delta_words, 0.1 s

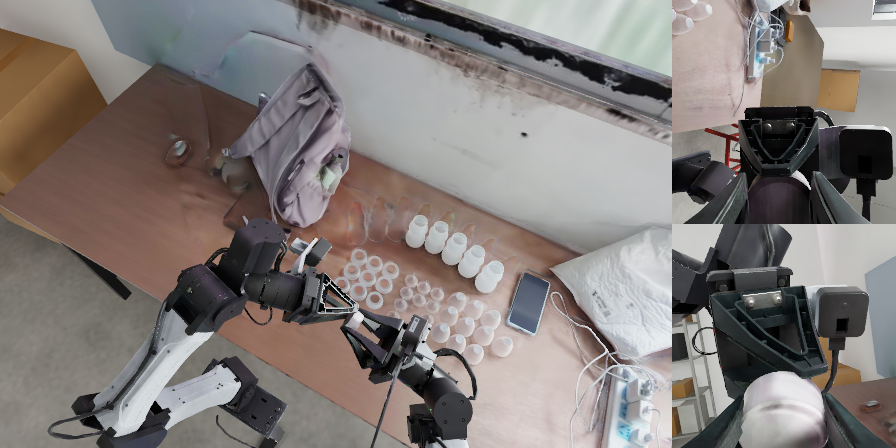R 31 696 237, -78 -37 50, 49 13 86, 35. L 16 688 258, 91 39 -12, 38 -92 -8, 32. Camera 1078, 0 85 52, 100 0 0

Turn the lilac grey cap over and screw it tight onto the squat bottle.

R near 1 close 35 L right 0 tipaway 0 close 32
